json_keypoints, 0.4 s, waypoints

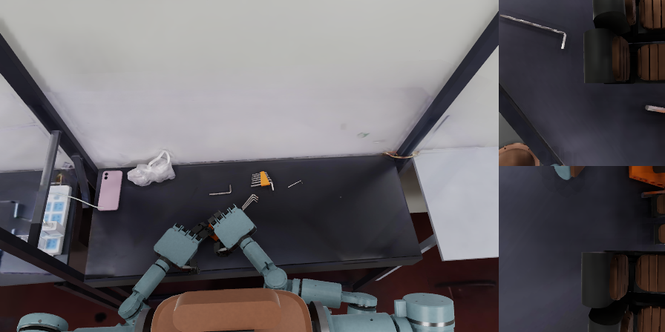R 347 21 24, -13 -18 -98, -97 -16 16, 76, tips -75 -64 115, -93 -150 119, -71 -165 115, -14 -82 62, 6 -92 53. L 295 128 22, -18 3 -98, 96 -21 -18, 118, tips -80 58 118, -106 189 104, -82 203 99, -12 82 61, 8 92 53. Camera -28 -20 1284, 45 -3 -89, -5 -100 1
{"right": {"points": [362.9, 42.3, 141.6, 394.1, 29.1, 16.9, 300.8, 13.5, 32.0], "thumb": [-74.9, -63.7, 115.1], "index": [-93.0, -150.2, 118.8], "middle": [-71.0, -165.1, 115.4], "ring": [-14.3, -82.0, 61.9], "little": [5.5, -92.0, 53.5]}, "left": {"points": [315.6, 124.0, 139.7, 361.0, 113.8, 9.3, 228.2, 142.6, 34.0], "thumb": [-79.6, 58.0, 117.5], "index": [-106.4, 189.5, 104.1], "middle": [-82.2, 202.9, 99.1], "ring": [-12.1, 82.4, 60.9], "little": [8.2, 91.8, 52.6]}}

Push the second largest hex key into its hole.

{"right": {"points": [359.4, 45.7, 141.3, 391.2, 32.6, 16.5, 296.6, 16.3, 31.9], "thumb": [-74.7, -64.6, 114.5], "index": [-92.5, -149.2, 118.9], "middle": [-70.8, -164.7, 115.4], "ring": [-14.2, -81.9, 61.6], "little": [5.5, -91.7, 52.7]}, "left": {"points": [315.1, 123.8, 139.8, 360.6, 113.5, 9.7, 228.6, 142.9, 33.7], "thumb": [-80.4, 58.4, 117.5], "middle": [-82.2, 202.8, 99.2], "ring": [-12.1, 82.5, 61.0], "little": [8.2, 91.9, 52.9]}}
